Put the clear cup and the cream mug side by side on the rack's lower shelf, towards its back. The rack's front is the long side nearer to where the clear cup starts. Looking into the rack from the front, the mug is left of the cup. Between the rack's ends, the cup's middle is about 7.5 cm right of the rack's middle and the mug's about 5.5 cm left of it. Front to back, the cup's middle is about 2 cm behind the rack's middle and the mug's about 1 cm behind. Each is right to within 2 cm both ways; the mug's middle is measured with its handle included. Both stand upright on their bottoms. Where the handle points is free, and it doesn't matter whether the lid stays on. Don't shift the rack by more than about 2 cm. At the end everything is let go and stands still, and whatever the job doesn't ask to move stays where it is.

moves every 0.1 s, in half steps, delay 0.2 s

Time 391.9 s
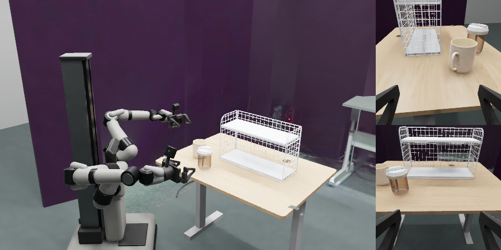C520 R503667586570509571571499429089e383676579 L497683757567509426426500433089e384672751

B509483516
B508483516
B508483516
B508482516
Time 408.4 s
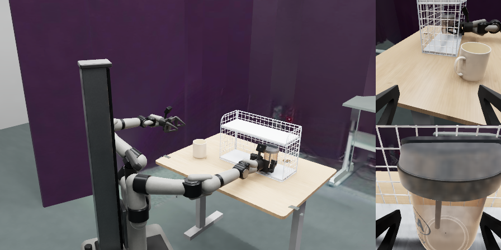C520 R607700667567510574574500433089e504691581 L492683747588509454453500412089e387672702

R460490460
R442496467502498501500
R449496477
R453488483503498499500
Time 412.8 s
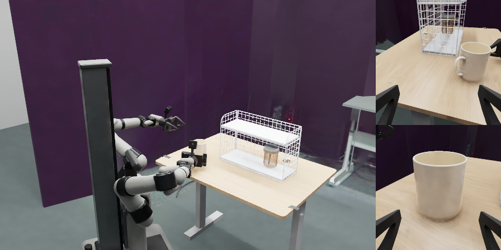C520 R514701690525509596597500475089e478673564 L492683747588509454453500412089e387672702

hold
hold
hold
R505502524
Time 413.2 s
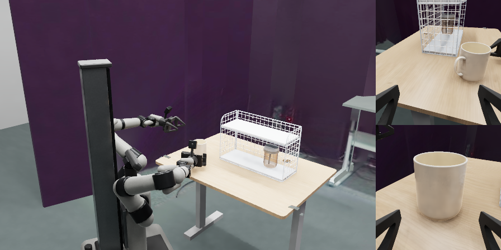C520 R514701690526508596597499474090e479672567 L492683747588509454453500412089e387672702

R509504547
R508504555
R508508549
R511504541e507490546
R509500536e500488543
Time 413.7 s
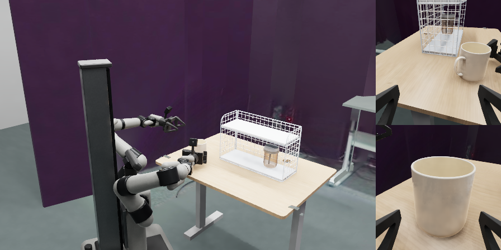C520 R516701699525508596597499475089e482671573 L492683747588509454453500412089e387672702

R505502535
R503500534
R506502533
R506500533
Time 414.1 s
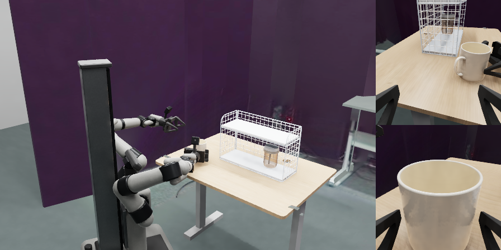C520 R518701705526508596597499474090e484671581 L492683747588509454453500412089e387672702

R506504518499500502476
R502502505499500502476e494494510
R500502500499500502487e491494505
R500504500498500499487
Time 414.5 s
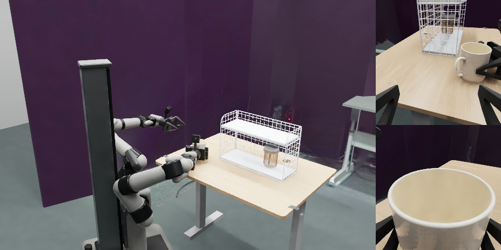C520 R519701709525508596597500474080e485671585 L492683747588509454453500412089e387672702

R500504500500500500487
R500492500
R500480500
R500460500
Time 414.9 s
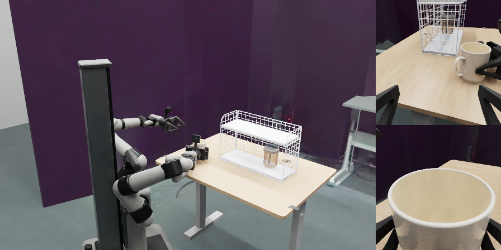C520 R519701709525508596597501474080e484670585 L492683747588509454453500412089e387672702

R500444500
R503450497
R506468496
R506490496
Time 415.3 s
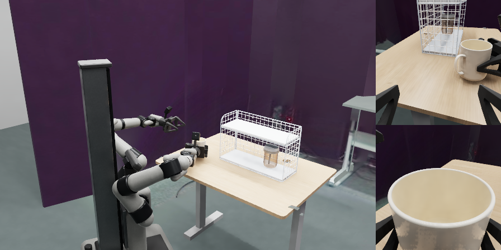C520 R518695710525510596597501475080e483669584 L492683747588509454453500412089e387672702

R503490497
R503490497
R503490497
R503492497
R503492499
R502494501
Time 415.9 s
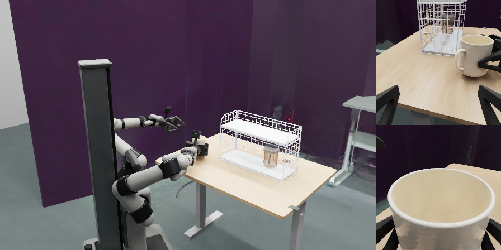C520 R518695710525509596597501475080e482669584 L492683747588509454453500412089e387672702

R500496500
hold
hold
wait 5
R512500477500504500490
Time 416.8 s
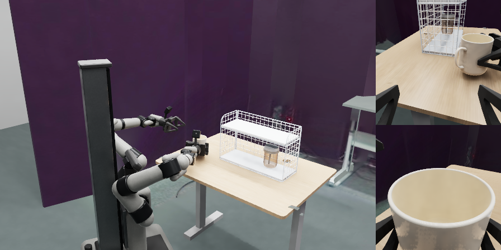C520 R519694709526509596597501474080e481669582 L492683747588509454453500412089e387672702

R524500452500508500490
R538502434498510499490
R544506430498512499490
R542506431498512499490
R525506456498506499490
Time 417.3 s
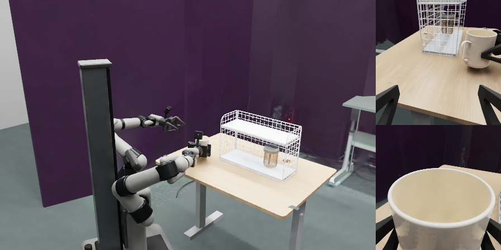C520 R526693697532508594595501468080e479669576 L492683747588509454453500412089e387672702

R528506458498508499490
R536508450498510499490
R548508436497512501490
R536510454496508500490
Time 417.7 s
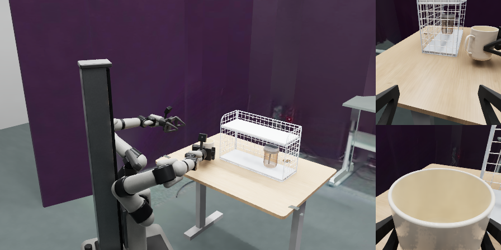C520 R532693688538507592593501462080e476670570 L492683747588509454453500412089e387672702

R543506464498510499490
R554504464498514499490
R571508454498518499490
R551514465497512501490
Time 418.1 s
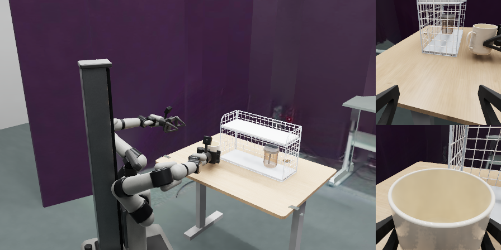C520 R538692682543507590590501457080e475670566 L492683747588509453453500412089e387672702

R552514478497512501490
R559516488497514501490
R563514489497516501490
R543514500497510503490
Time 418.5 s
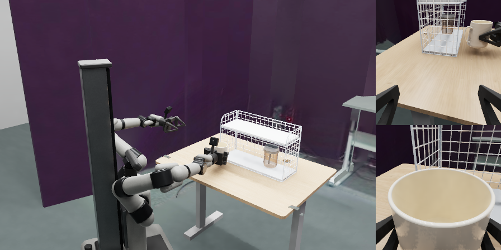C520 R551692676552507585585500448080e476671566 L492683747588509453453500412089e387672702

R524510504
R523508503497504501490
R524512505497504501490
R524512505497506501490
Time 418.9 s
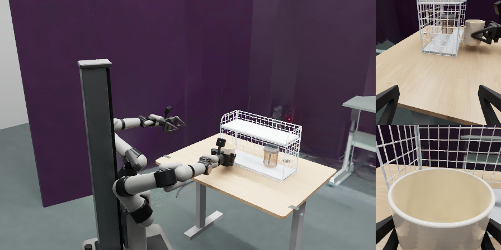C520 R557692675556507582583500444080e479672569 L492683747588509453453500412089e387672702

R520514504
R516512504
R513510505499502502490
R511510505
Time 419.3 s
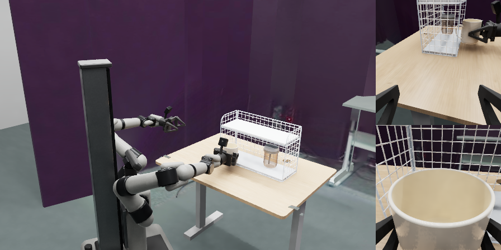C520 R561693675558508581581500441080e481672570 L492683747588509453453500412089e387672702

R510510506497502501490
R514508503
R509510504
R505510504
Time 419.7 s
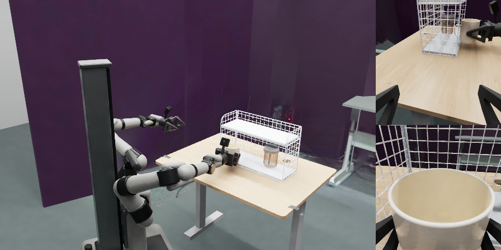C520 R563693676559508580580500441080e481672571 L492683747588509453453500412089e387672702

R503510503
R501510503
R501510503
R501510503
R501508503
R502504501
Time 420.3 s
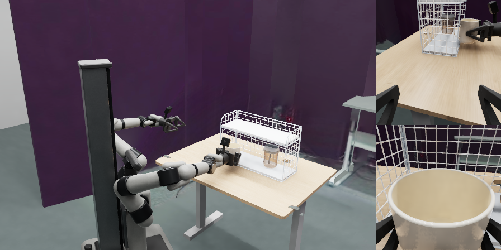C520 R563693676559508580581500441080e482672572 L492683747588509453453500412089e387672702

hold
hold
hold
hold
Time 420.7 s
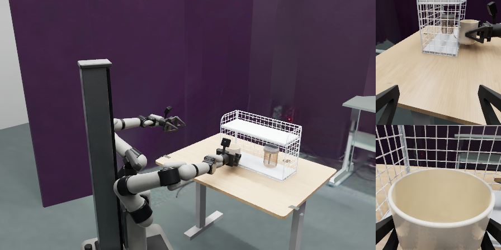C520 R563694676559509580580500441080e483673573 L492683747588509453453500412089e387672702

hold
R524502505500506500490
R547506511500512500490
R561512521502512501490
R562522528501510503490
R539516520499506502490
R529510523
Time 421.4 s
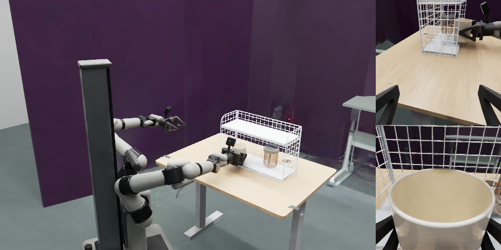C520 R576696679566508574575500434080e488675579 L492683747588509454453500412089e387672702

R528504527500502500490
R532498528
R519508523
R514504519
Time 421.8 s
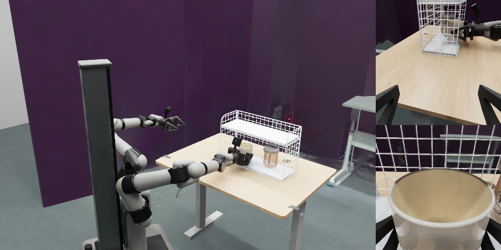C520 R582696683568508573573500432080e493677585 L492683747588509454453500412089e387672702

R513504516500500500490
R509502519
R504502517
R504502512
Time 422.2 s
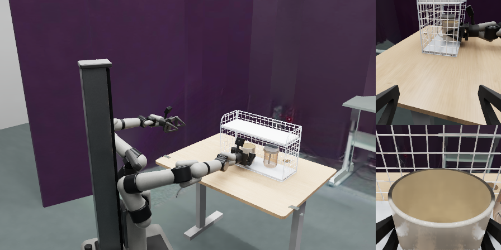C520 R585697686568509572573501431080e495679589 L492683747588509454453500412089e387672702

R505502509
R505502509
R504504510
R504504510
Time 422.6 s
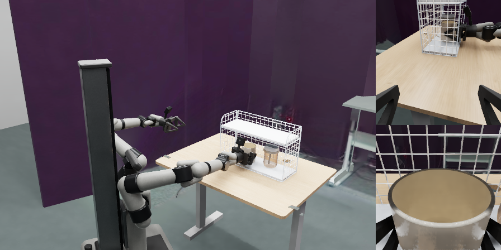C520 R587697687569509572572501431080e496679591 L492683747588509454453500412089e387672702

R502502510
R500502506
R498502506
R497502503
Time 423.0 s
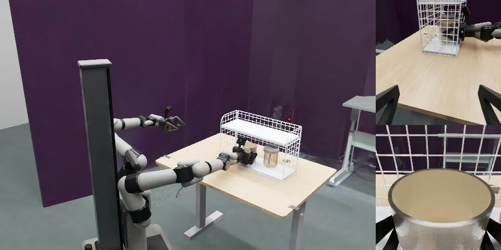C520 R588697688569508572572501431080e496680592 L492683747588509454453500412089e387672702

R497500503
R497500503
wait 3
R499502502500500500514
R500502500500500500511
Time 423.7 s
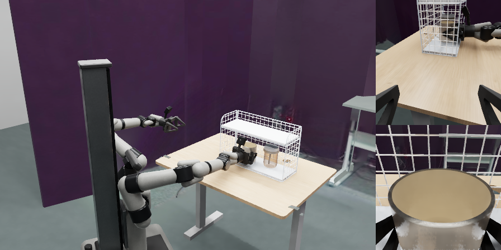C520 R587697689568508573573500431080e496680592 L492683747588509454453500412089e387672702

R500500500500500500509
hold
hold
hold
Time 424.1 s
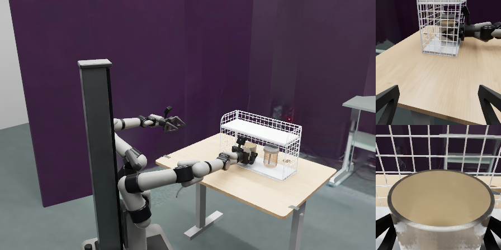C520 R587697689568508573573501432089e495679590 L492683747588509454453500412089e387672702

R486502486
R473502471
R463498454
R464492440
R460490434
R458490435
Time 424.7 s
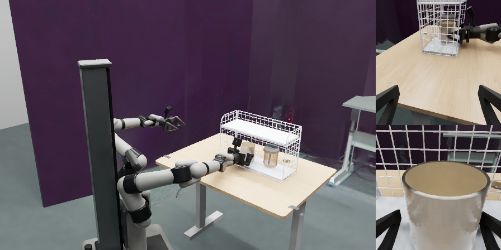C520 R579698684566509574575500433089e492677585 L492683747588509454453500412089e387672702

R465492442
R472486452
R477484460
R482484465
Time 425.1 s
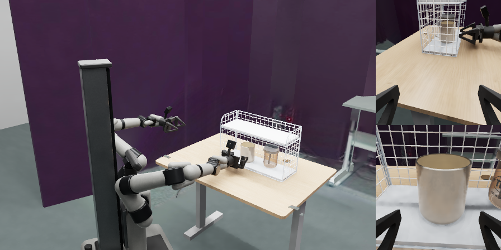C520 R571697674567508574574500433089e486674575 L492683747588509454453500412089e387672702

R489490469
R492496477
R488490478
R485480474
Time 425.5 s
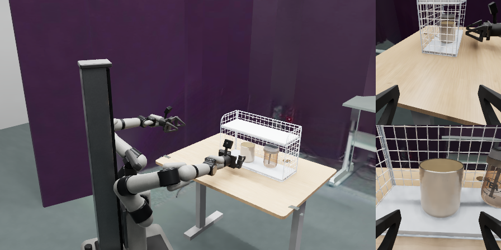C520 R567693670567507574574500433089e481672570 L492683747588509454453500412089e387672702

R492482477
R499494487
R500504496
R500508496
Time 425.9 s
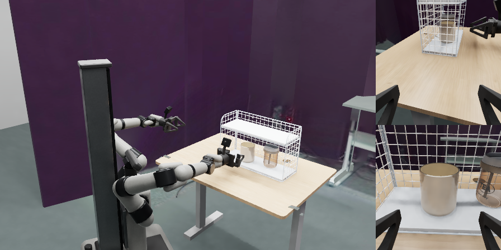C520 R565690667568507573573499432089e478672568 L492683747588509454453500412089e387672702

R502508496
R502506496
hold
hold
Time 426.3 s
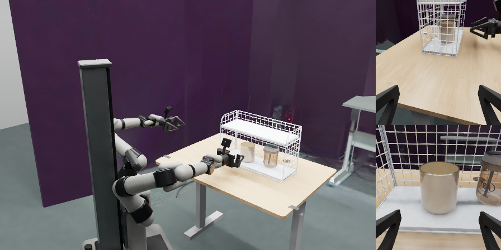C520 R565691667568508573573500432089e478672568 L492683747588509454453500412089e387672702

hold
hold
hold
hold
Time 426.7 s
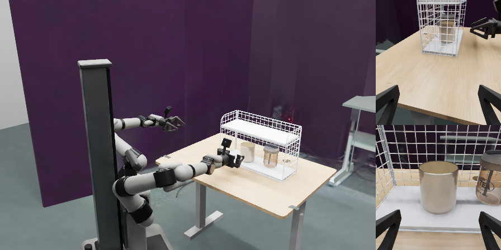C520 R566691667568508573573500432089e478672568 L492683747588509454453500412089e387672702

hold
hold
hold
hold
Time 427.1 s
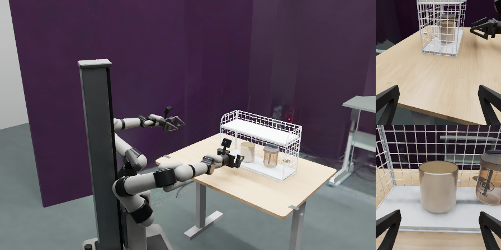C520 R566691667568508573573500432089e478672568 L492683747588509454453500412089e387672702

hold
hold
hold
hold
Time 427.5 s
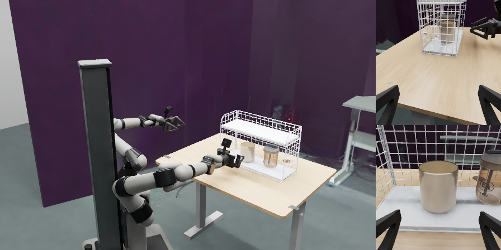C520 R566691667568508573573500432089e478672568 L492683747588509454453500412089e387672702

hold
hold
hold
hold
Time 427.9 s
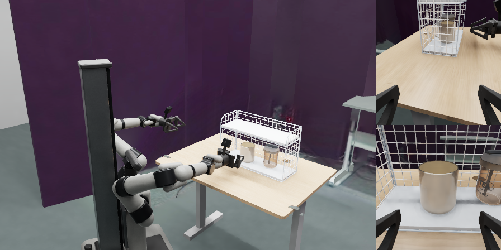C520 R566691667568508573573500432089e478672568 L492683747588509454453500412089e387672702

done
